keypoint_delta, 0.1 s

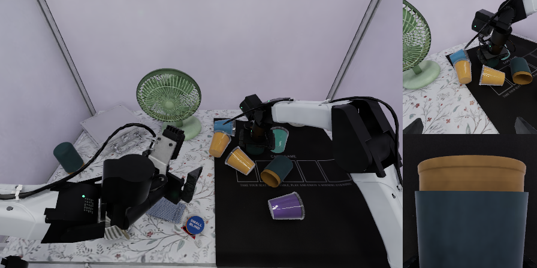R 198 576 564, 6 94 34, 99 0 -17, 81. L -51 374 315, 49 29 82, 84 6 -53, 89. Camera 598, -1 67 74, 100 2 0

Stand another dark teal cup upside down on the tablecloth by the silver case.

R499493502493497505502500504 L500500500504501498496500502
